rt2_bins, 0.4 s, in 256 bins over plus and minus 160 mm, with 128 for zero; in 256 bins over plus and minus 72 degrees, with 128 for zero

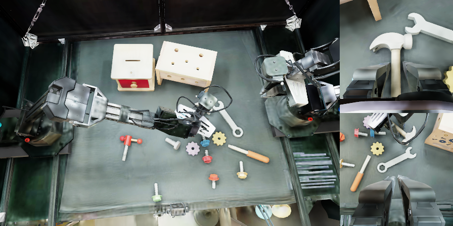R 0 -278 233, -1 42 -91, 100 0 -1, 3. L 11 -112 16, 43 -37 -82, -65 -76 0, 21. Camera -244 20 825, 33 -2 -94, -8 -100 0

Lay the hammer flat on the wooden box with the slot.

0 128 128 128 128 128 128 245 129 128 128 128 128 128 237
